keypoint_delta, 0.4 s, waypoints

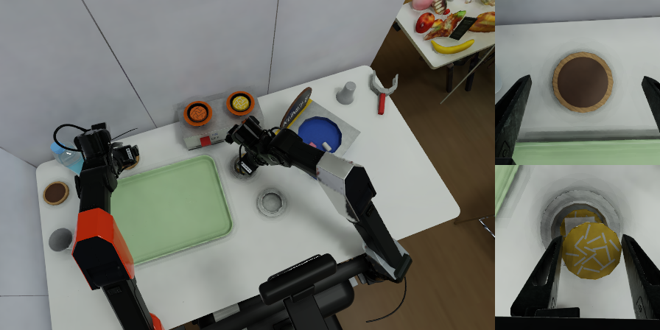R 3 840 347, -33 91 26, 64 1 77, 47. L -382 825 360, -19 76 62, 96 0 29, 92. Camera 903, 0 93 36, 100 0 0

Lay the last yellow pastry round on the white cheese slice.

R490532499505500501487500489 L500500500505500501496500498
